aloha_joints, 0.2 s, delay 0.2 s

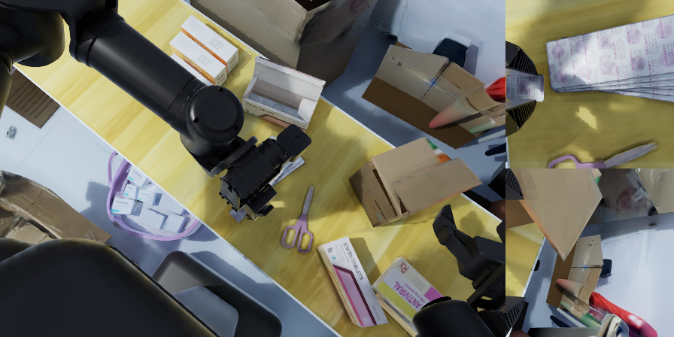R joints -2 -8 -14 -133 34 71 64, 477 -326 135, 77 24 -59, 29 -96 0, 94. L joints -91 31 -112 -119 167 14 74, 271 39 57, -10 3 -99, -23 -97 -1, 26. Camera 177 -41 756, 23 15 -96, 54 -84 0
[-1.589, 0.547, -1.951, -2.079, 2.921, 0.237, 1.284, 0.28, -0.038, -0.146, -0.247, -2.325, 0.594, 1.234, 1.123, 1.00]

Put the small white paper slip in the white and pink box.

[-1.664, 0.678, -1.937, -2.126, 2.727, 0.090, 1.271, 0.17, -0.038, -0.146, -0.247, -2.325, 0.594, 1.234, 1.123, 1.00]
